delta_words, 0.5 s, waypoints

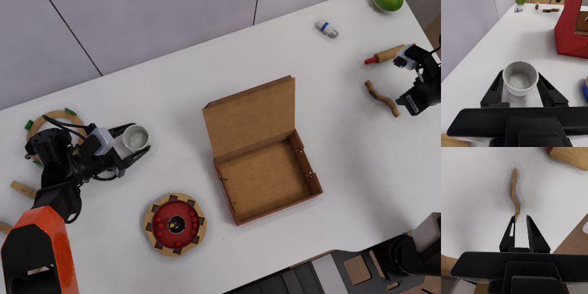R 417 791 324, -15 97 20, 81 0 59, 22. L -181 793 231, 76 34 56, 59 2 -81, 58. Camera 843, 0 97 26, 100 0 0

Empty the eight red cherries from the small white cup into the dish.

R right 0 tipaway 0 open 1 L left 2 down 25 away 3 tipnear 1 cw 1 tipright 1 open 22
